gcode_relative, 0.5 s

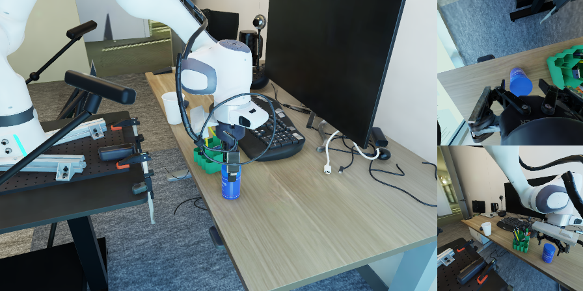R 567 -321 80, -1 0 -100, 17 98 0, 89. Camera 335 -1006 599, 24 82 -52, 96 -28 0

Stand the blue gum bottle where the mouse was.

G91 G1 X-0.4 Y0.3 Z0.2
